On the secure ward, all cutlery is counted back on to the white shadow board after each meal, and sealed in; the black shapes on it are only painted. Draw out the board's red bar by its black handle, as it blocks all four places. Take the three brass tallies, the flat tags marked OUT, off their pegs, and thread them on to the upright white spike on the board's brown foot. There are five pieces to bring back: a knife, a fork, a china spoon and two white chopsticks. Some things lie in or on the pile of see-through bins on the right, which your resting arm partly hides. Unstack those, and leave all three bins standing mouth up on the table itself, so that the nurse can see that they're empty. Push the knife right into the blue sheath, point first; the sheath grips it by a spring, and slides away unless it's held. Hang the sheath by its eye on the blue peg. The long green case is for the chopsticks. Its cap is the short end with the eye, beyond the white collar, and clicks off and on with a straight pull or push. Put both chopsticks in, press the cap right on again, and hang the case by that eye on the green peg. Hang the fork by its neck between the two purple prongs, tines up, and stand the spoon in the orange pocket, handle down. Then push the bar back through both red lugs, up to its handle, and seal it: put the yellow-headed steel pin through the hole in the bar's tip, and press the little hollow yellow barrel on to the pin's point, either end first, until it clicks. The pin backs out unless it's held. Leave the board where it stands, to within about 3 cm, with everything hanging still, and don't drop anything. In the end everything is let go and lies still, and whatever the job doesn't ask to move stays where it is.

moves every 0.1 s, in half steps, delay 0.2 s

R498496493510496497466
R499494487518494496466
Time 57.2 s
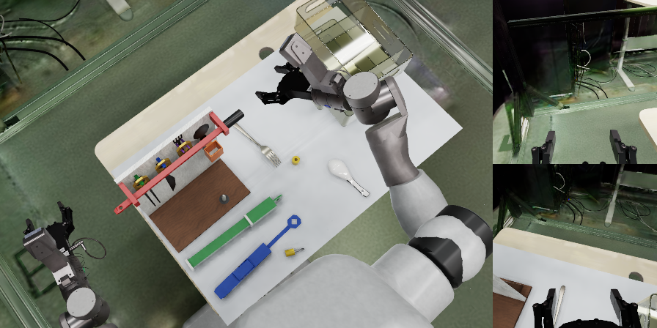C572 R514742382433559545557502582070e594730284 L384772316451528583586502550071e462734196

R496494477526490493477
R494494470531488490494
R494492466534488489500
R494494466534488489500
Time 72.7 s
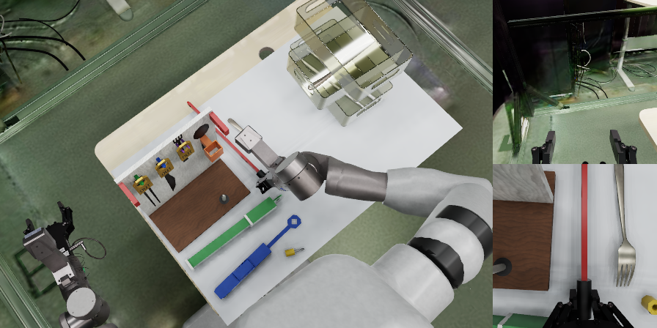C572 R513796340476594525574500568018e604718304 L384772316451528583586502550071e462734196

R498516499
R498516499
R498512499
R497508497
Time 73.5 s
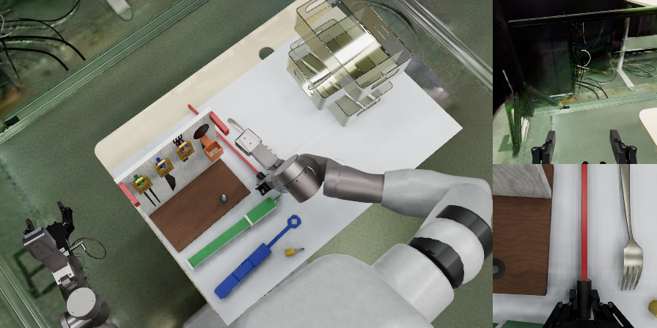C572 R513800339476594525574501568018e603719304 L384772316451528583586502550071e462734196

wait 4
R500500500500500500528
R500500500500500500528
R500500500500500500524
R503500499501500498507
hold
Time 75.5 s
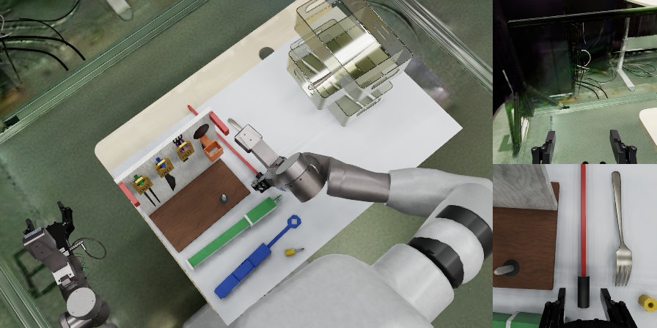C572 R511787339470590531574502568045e607716303 L384772316451528583586502550071e462734196

R482450485522498527500
R478446479522498525500
R469438475522498525500
R460432475522496525500
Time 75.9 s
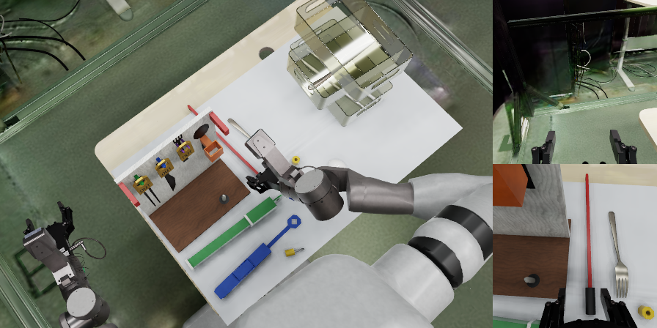C572 R506775338453575546573504569045e615711301 L384772316451528583586502550071e462734196

R460438475520496520500e501512475
R463446478517498517500e493518474
R465448480515500516500
R464446482516500514500
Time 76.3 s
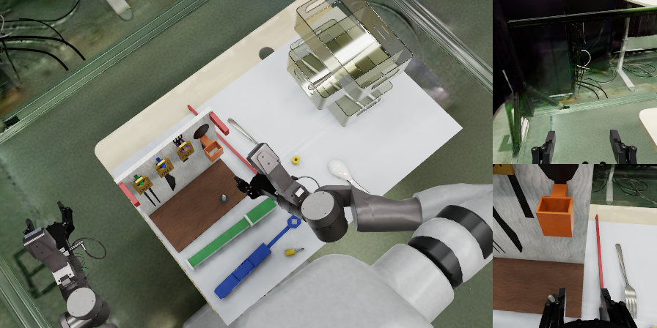C572 R499762334442560555570504571045e616712298 L384772316451528583586502550071e462734196

R456434481521498518500
R446422484525496524500
R447426489524496526500
R451432494524496526500
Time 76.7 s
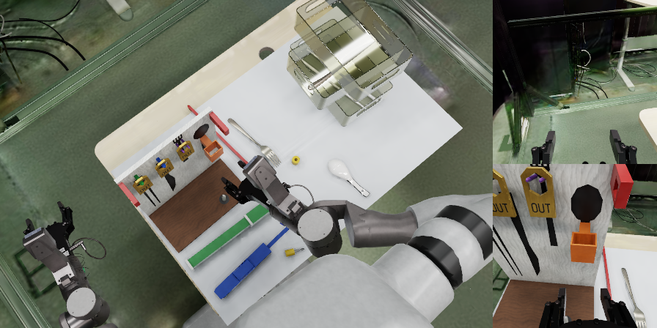C572 R490750331434543562569502572045e613716295 L384772316451528583586502550071e462734196

R457442501525494524500
R457448505525494524500
R459462512521500518500e468526488
R458474514514504514500e459532483
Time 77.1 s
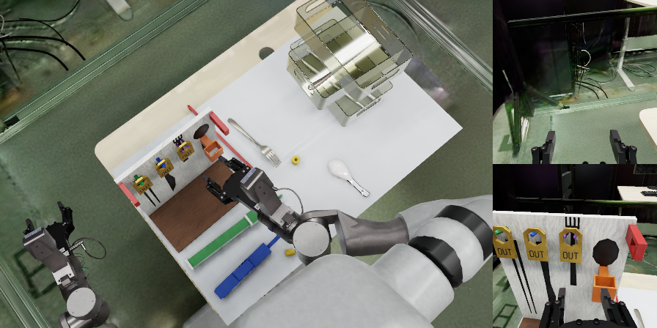C572 R481737331426518565566501575045e609720294 L384772316451528583586502550071e462734196

R474484512507504509500
R477494515503506503500
R477500517502508501500
R475498514502506501500
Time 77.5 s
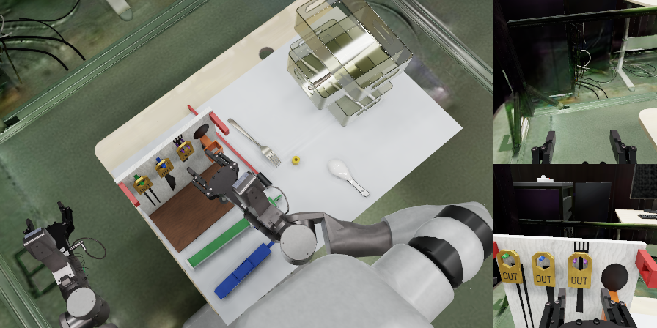C572 R476734333428510568569500573045e603724293 L384772316451528583586502550071e462734196

R482498515
R486498514
R489498513501502503500
R489498513
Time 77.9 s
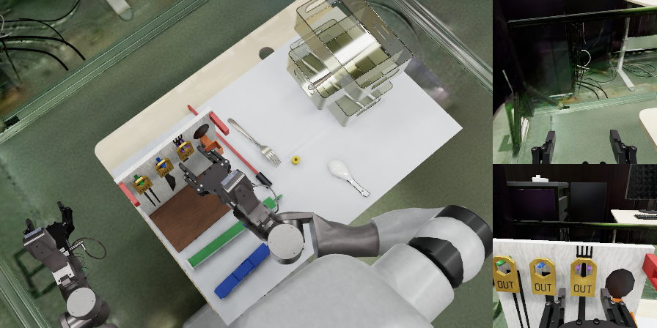C572 R472734335429510570570500571045e598727292 L384772316451528583586502550071e462734196

R488498515
R488498515
R494498511
R497498507
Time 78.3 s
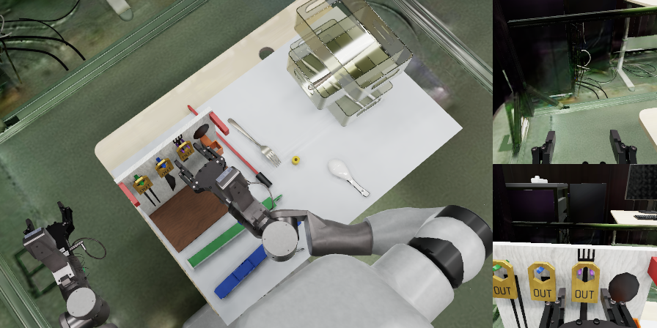C572 R469734337430509571571500571045e596727292 L384772316451528583586502550071e462734196

R500498504
R500498504
R500498504
R500498504
R500498504
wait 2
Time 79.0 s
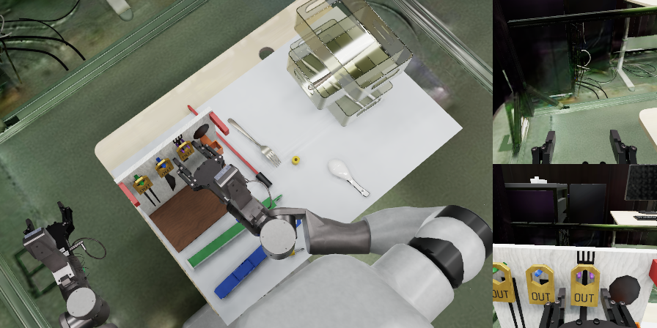C572 R469734338430509571571500570045e595728292 L384772316451528583586502550071e462734196

hold
R500500500501502498460
R500500500500502500460
R498500499500500500467
R499500497500500500467
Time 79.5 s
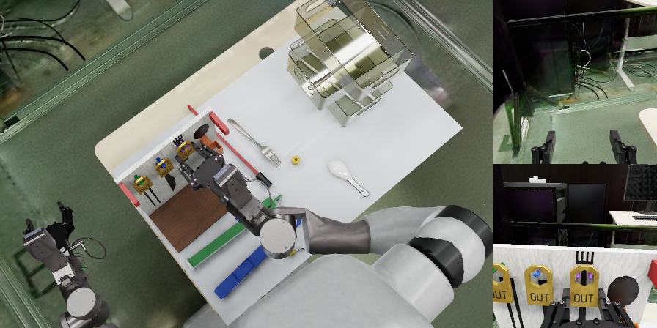C572 R469734338430509571572500570034e595728292 L384772316451528583586502550071e462734196

R499500497500500500467
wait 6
R508492490
R515486482
R534494466499490497490
R549508454498482495490
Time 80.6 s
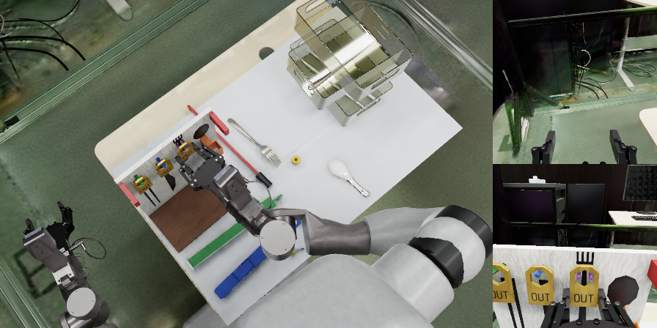C572 R470733337431509571572500570034e598726292 L384772316451528583586502550071e462734196

R547538455495482485490
R534558461491482478490
R523552472493486478490
R522550476493486478490e528478504
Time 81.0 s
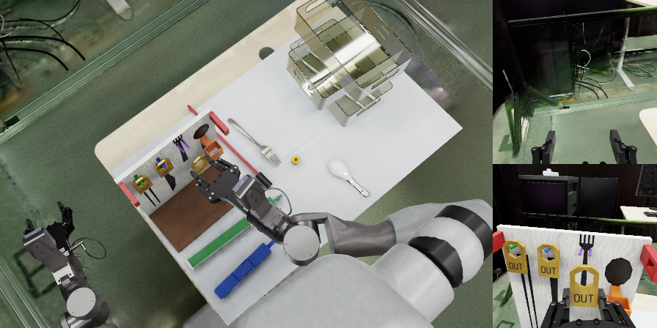C572 R478739328423518562562496578034e607721294 L384772316451528583586502550071e462734196

R521558472493484474490e526478503
R520544482494488481490
R516538485495486479490
R518544485493482472490
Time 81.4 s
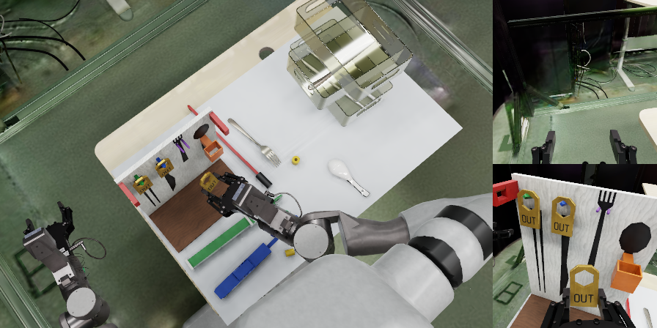C572 R482750323422533553553491584034e612716296 L384772316451528583586502550071e462734196

R517538494494480470490
R515524501495482473490
R508512507495484479490
R504504508496486483490
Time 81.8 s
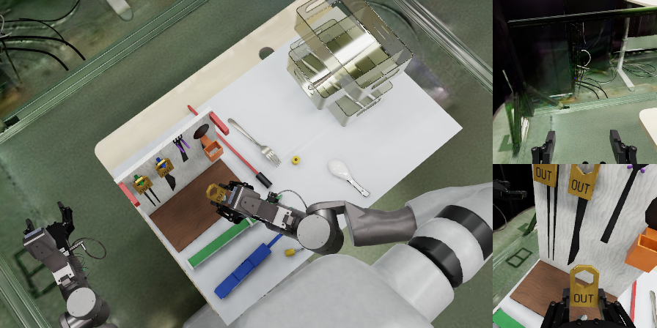C572 R486759320425552540539486591034e614712301 L384772316451528583586502550071e462734196

R508508512498484478490
R511514511495482473490
R515520516495480473490
R517524517495478473490
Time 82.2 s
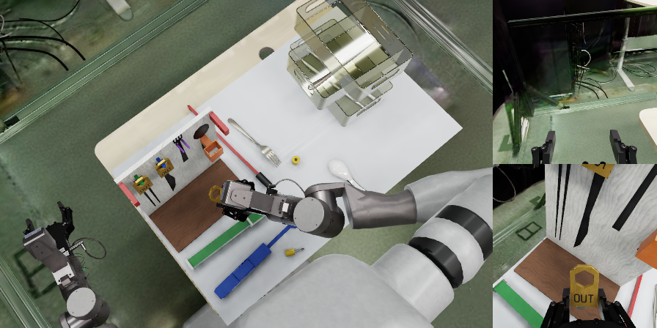C572 R488764320431567528524485596034e613709308 L384772316451528583586502550071e462734196

R524536522496480471490
R525538520494480470490
R520540520495478468490
R515540523494478470490
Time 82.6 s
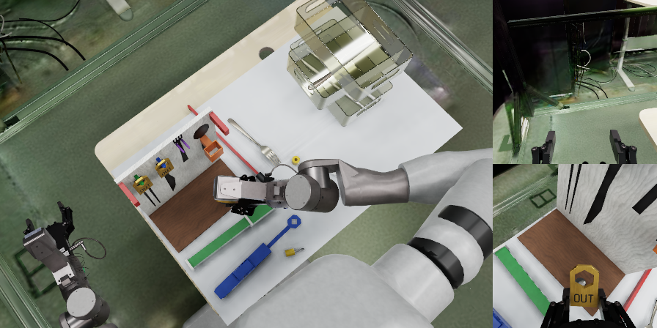C572 R493771322444581514506487599034e608707316 L384772316451528583586502550071e462734196

R504536525494480470490
R497534526494480470490
R484530526493478472490
R481530527493478472490
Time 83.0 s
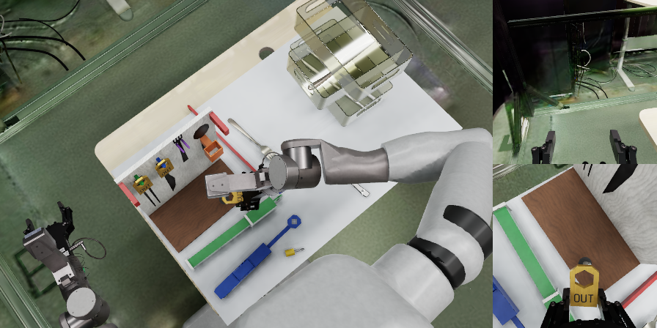C572 R496780324463593501487494599034e599705325 L384772316451528583586502550071e462734196

R483534523499486480490
R487536519502492490490
R496538505498494495490
R499520504
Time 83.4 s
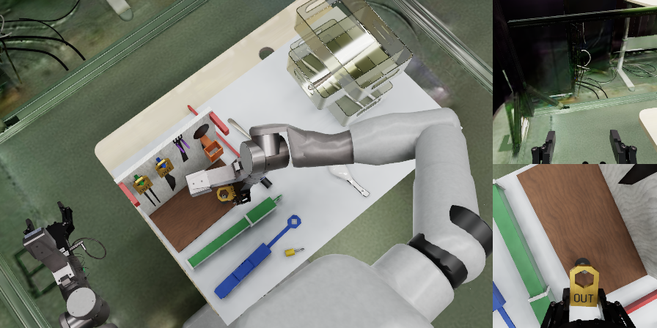C572 R493788328477597494476500597034e587704332 L384772316451528583586502550071e462734196

R501516503
R498516499
R501520498e492498504
R501518498e492496505
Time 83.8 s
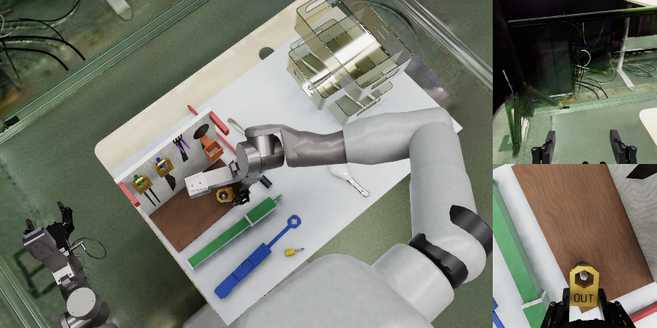C572 R493791329478597494475500597034e584704332 L384772316451528583586502550071e462734196

R501514503
R499512502
R498514499
R501514498
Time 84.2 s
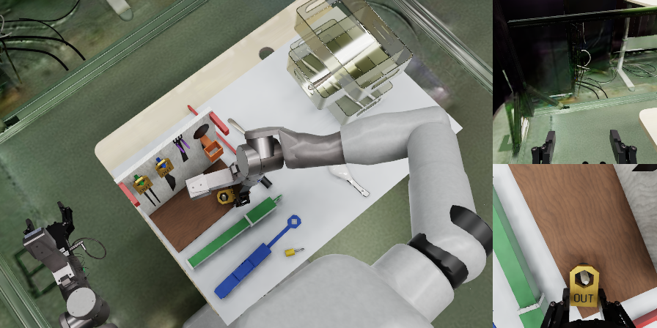C572 R493795329478597494475500597034e583704332 L384772316451528583586502550071e462734196

R501508498
R501504498
hold
hold
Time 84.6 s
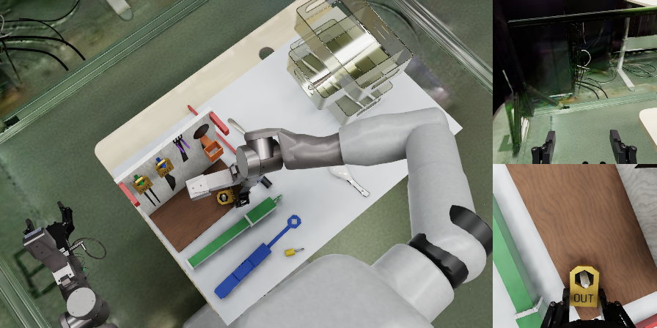C572 R493796329478597494475501597034e583704332 L384772316451528583586502550071e462734196

hold
R501500498500500500514
R501500498500500500512
R501500498500500500510
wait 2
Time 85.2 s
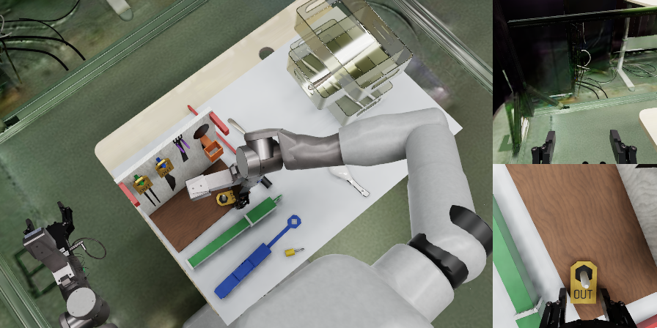C572 R493796329478597494475500597044e583704332 L384772316451528583586502550071e462734196

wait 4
R503474497499502502500
R507450494498502506500
R508428484499504521500
R514420475499506532500
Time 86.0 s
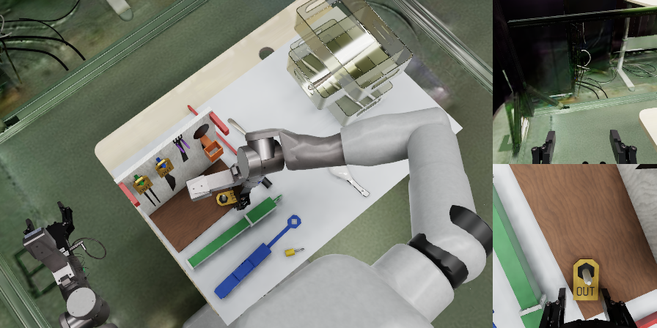C572 R494792327476597493475501597044e587703331 L384772316451528583586502550071e462734196

R507436475500512530500
R495452485503518527500
R486468491504516523500
R490480492504514518500
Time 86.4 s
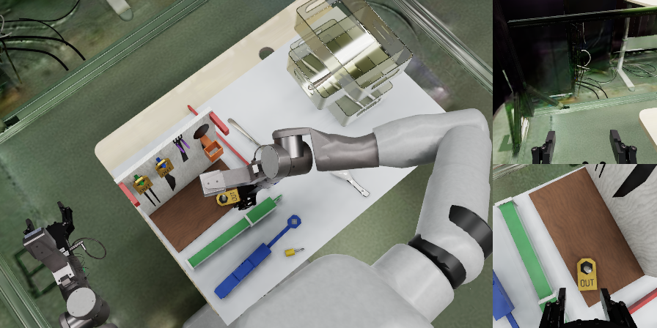C572 R493778325455589498484494599044e600700328 L384772316451528583586502550071e462734196

R485478494503518520500
R479470494504522525500
R477464493507522528500
R478460492507522528500
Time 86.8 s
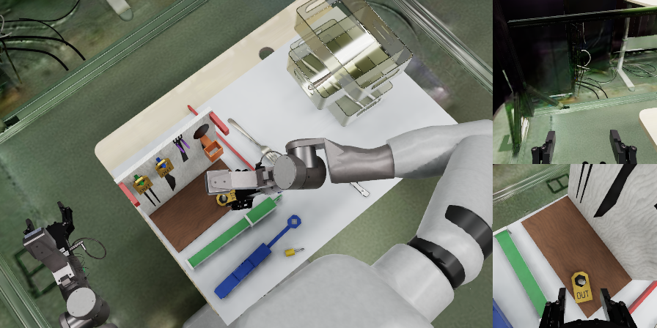C572 R489772325442581509499489599044e605702323 L384772316451528583586502550071e462734196

R481466489504518525500
R483470487503514520500
R482468491503514520500
R478462492504514523500
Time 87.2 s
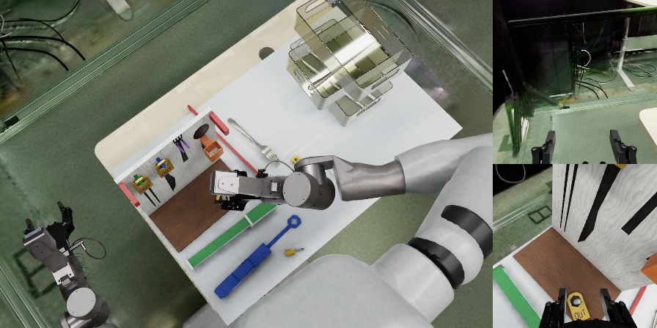C572 R485765324430568522515485598044e609705318 L384772316451528583586502550071e462734196

R470456495505518526500
R465450496504520529500
R466456494504516525500
R472468496502512518500
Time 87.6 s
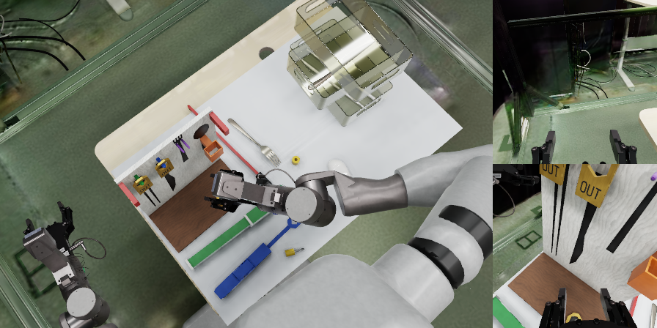C572 R479755325422553534531484594044e608709314 L384772316451528583586502550071e462734196

R471466498503514520500
R470464501505516521500
R474466495504518525500
R477462493504520529500e477540453
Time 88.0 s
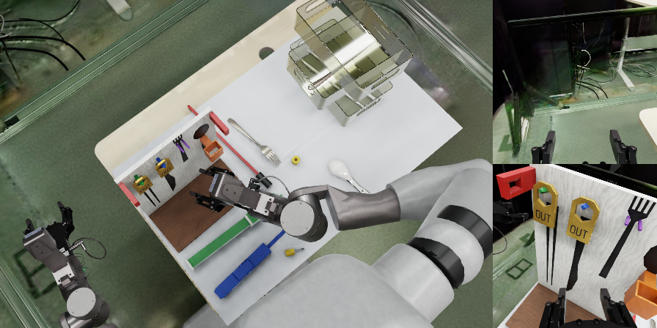C572 R473747325420540544543486589044e605715308 L384772316451528583586502550071e462734196

R485474488504516525500e481534454
R490482488501514520500
R490482492503516520500
R488478491504516523500
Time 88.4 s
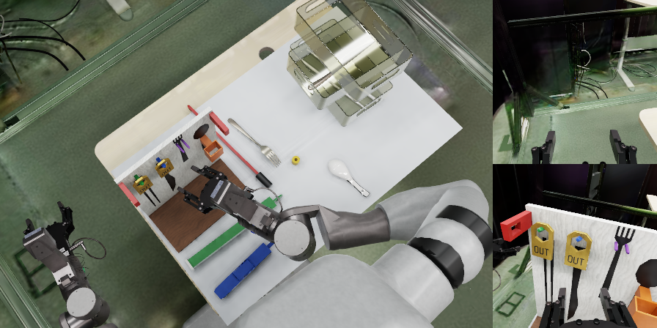C572 R470739325420523556556492583044e600722301 L384772316451528583586502550071e462734196

R481484493501516520500
R475488497502518518500
R470494506500514511500
R469502510499510502500
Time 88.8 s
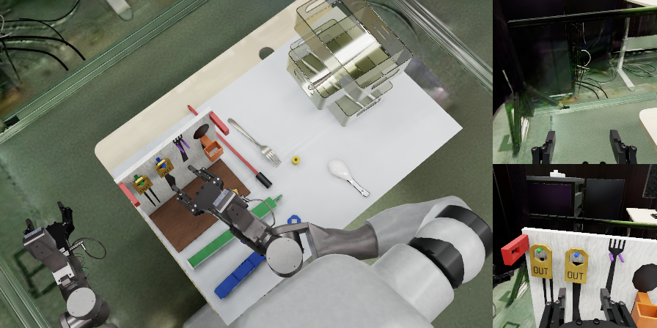C572 R467734324426509567567499574044e594727295 L384772316451528583586502550071e462734196

R475500514500508500500
R480500514
R484502513
R487502512
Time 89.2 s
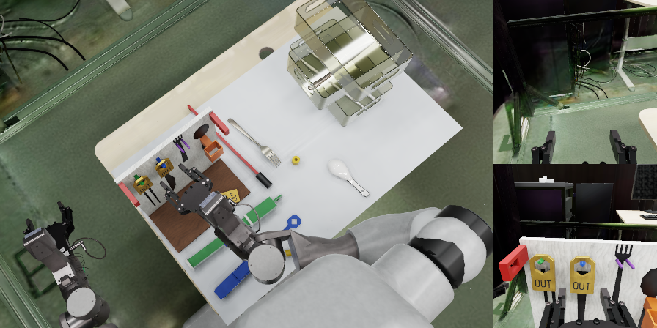C572 R462735326429509570570500571044e587730292 L384772316451528583586502550071e462734196

R487502512
R487502512
R487502512500502500500e486506493
R490500509e488504491
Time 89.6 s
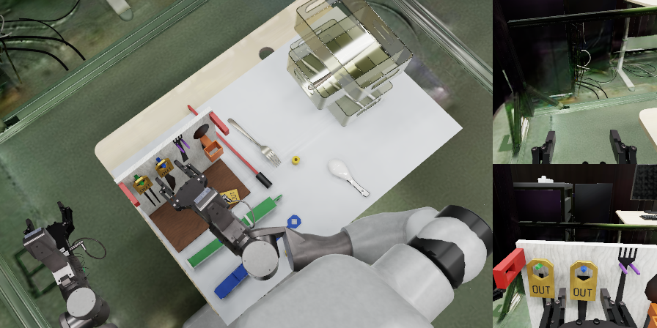C572 R460735328429509570571500571044e585731292 L384772316451528583586502550071e462734196

R494500504
hold
hold
hold
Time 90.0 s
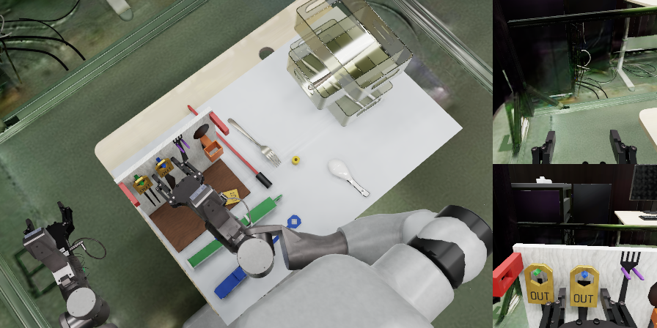C572 R458735329430509571571500570044e584731291 L384772316451528583586502550071e462734196

R500502500500500500460
R500502500500500500460
R500502500500500500467
R500502500500500500467
R500500500500500500467
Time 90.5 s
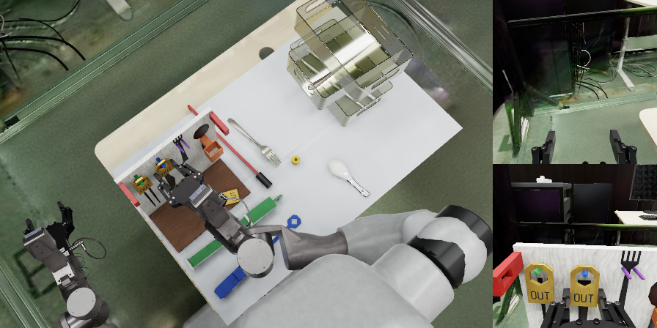C572 R458735329430509571571500570034e584731291 L384772316451528583586502550071e462734196

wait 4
R505492493
R509484488
R527486474500494500490
R541492460500488500490
R544514469497482486490
R538530484493476474490
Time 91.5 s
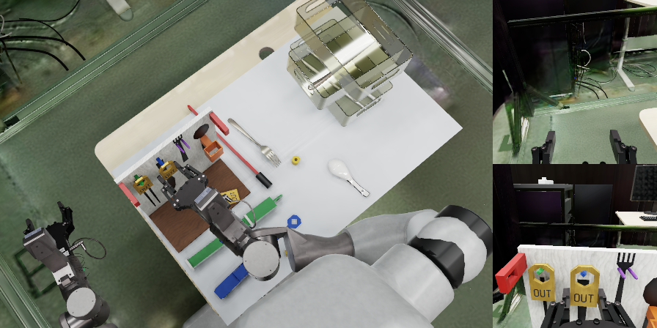C572 R463733325428509569569500573034e589729293 L384772316451528583586502550071e462734196

R533532502493478472490
R531530507494480470490
R530536507493480467490
R529534509494480470490e531470531
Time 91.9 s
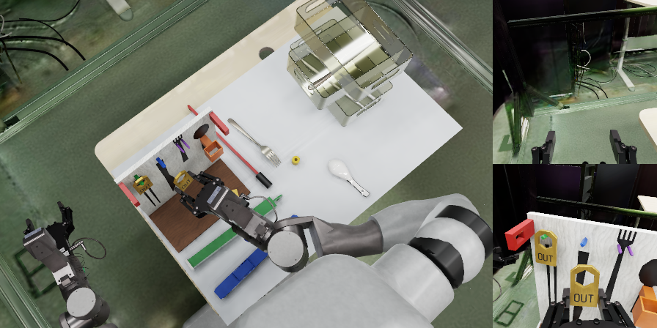C572 R470741323422529555555492583034e600723299 L384772316451528583586502550071e462734196

R530536511494480470490e527468529
R535542509494480470490
R531536507496484475490
R527532508497486480490
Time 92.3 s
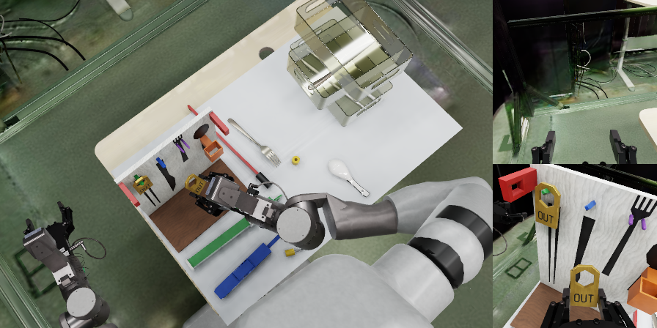C572 R476751323423550540539486591034e606717305 L384772316451528583586502550071e462734196

R526534505495484479490
R529538509496484477490
R535544509495482474490
R541550509494480470490
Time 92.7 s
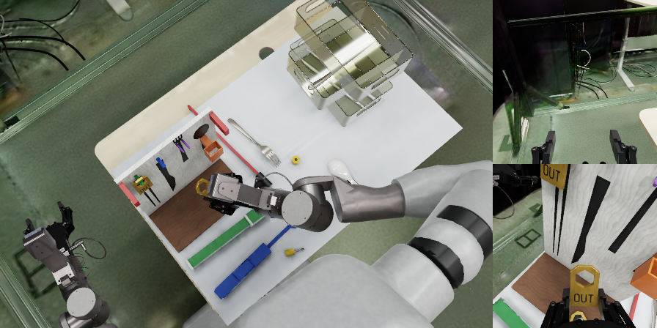C572 R482759323428563529526485595034e608711311 L384772316451528583586502550071e462734196

R543550512497480469490
R541548509495480468490
R535546509495480468490
R527542514494480470490
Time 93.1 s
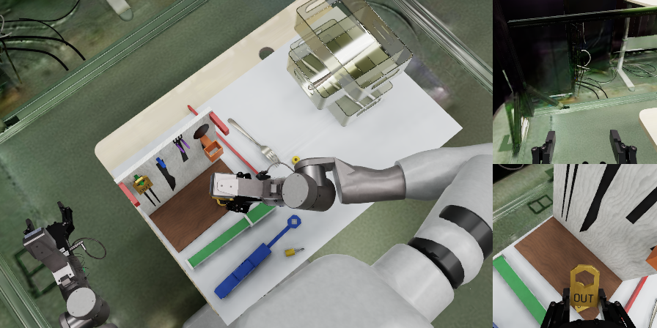C572 R491770323441580515507487599034e608706317 L384772316451528583586502550071e462734196

R515538516494478470490
R505536521494478470490
R489532524496478471490
R482530525496478471490
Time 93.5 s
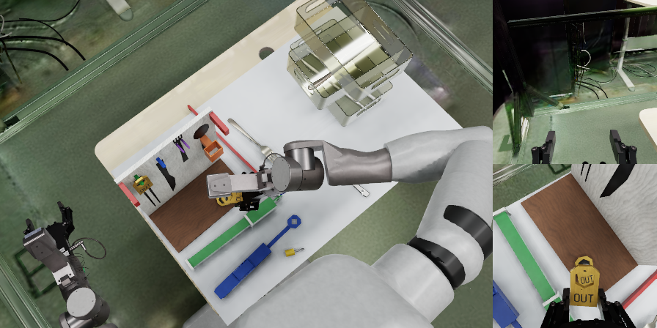C572 R496779324460592502489493599034e600704325 L384772316451528583586502550071e462734196

R481532523495482479490
R485534522499490487490
R493532512500494489490
R495526502
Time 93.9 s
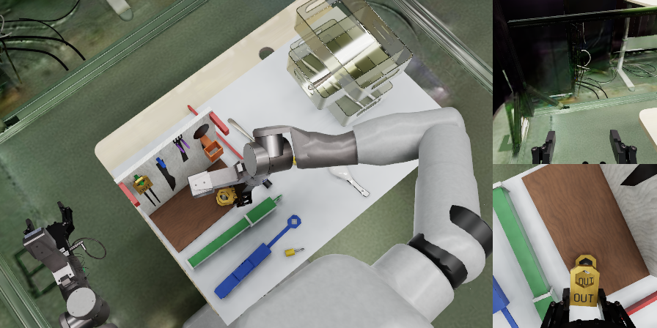C572 R494787328476597495477500597034e588703332 L384772316451528583586502550071e462734196

R495522502
R499520502
R501518498
R501516498e496494505
